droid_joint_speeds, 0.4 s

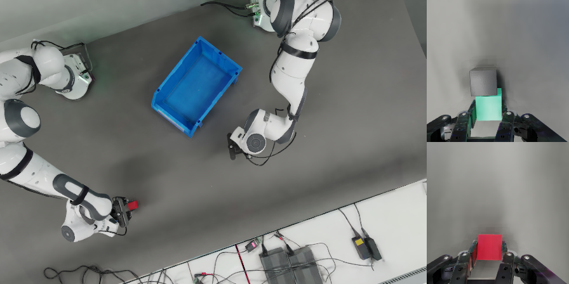R joints -13 42 15 -100 22 138 -106, 661 -431 30, 0 42 -91, 100 -2 -1, 35. L joints -14 41 -17 -101 17 138 59, 558 190 26, -2 1 -100, -99 16 2, 35. Camera 563 22 1403, -5 2 -100, 32 95 0

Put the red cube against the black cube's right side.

[0.00, 0.00, 0.00, -0.01, 0.00, 0.00, 0.00, 1.00, 0.00, 0.00, 0.00, 0.00, -0.01, -0.01, 0.01, 0.93]
